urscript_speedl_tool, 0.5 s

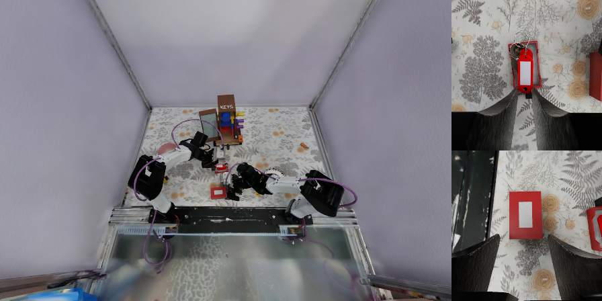R -15 905 293, -84 54 -5, -6 0 100, 77. L -79 903 441, 67 74 1, 0 1 -100, 21. Camera 957, -2 86 51, 100 2 0

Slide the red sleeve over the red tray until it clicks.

speedl(in_tool([-0.034, 0.005, 0.053, 0.03, 0.01, 0.00]), a=5) # right
rq_move(33) # right
speedl(in_tool([0.014, 0.002, 0.004, 0.01, -0.01, 0.01]), a=5) # left
rq_move(255) # left
